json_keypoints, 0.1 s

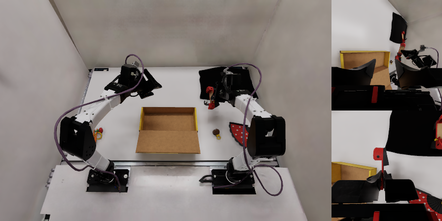R 399 -243 142, 69 25 -68, 7 -96 -28, 3. L 383 79 231, 64 -50 -58, 8 -71 70, 66. Camera -209 2 946, 54 2 -84, 1 -100 -2
{"right": {"points": [316.2, -273.0, 223.6, 398.0, -231.6, 145.3, 399.8, -254.0, 138.7]}, "left": {"points": [305.3, 139.1, 300.7, 385.9, 48.6, 261.2, 379.4, 109.6, 201.4]}}

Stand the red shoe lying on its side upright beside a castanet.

{"right": {"points": [318.0, -237.0, 230.8, 397.6, -185.7, 156.5, 399.3, -203.9, 148.4]}, "left": {"points": [305.3, 139.1, 300.7, 385.9, 48.5, 261.3, 379.4, 109.7, 201.2]}}
